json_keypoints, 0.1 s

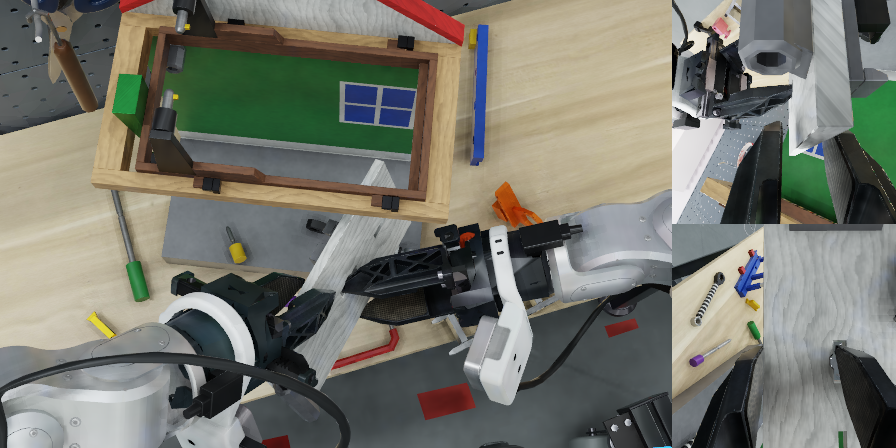R 228 9 145, 8 96 -25, 30 22 93, 40. L 231 49 201, 31 -64 -71, 61 70 -37, 21. Camera 116 59 791, 26 -6 -96, -24 -97 0
{"right": {"points": [219.3, -106.5, 174.9, 219.3, 2.8, 116.8, 237.5, 15.9, 172.6]}, "left": {"points": [193.2, 125.4, 285.5, 242.8, 63.3, 193.3, 218.2, 34.6, 208.3]}}

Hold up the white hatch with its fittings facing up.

{"right": {"points": [219.1, -106.5, 174.9, 225.2, 7.1, 135.3, 231.2, 11.5, 153.9]}, "left": {"points": [194.9, 120.9, 279.6, 244.3, 58.6, 187.6, 220.2, 30.8, 202.0]}}
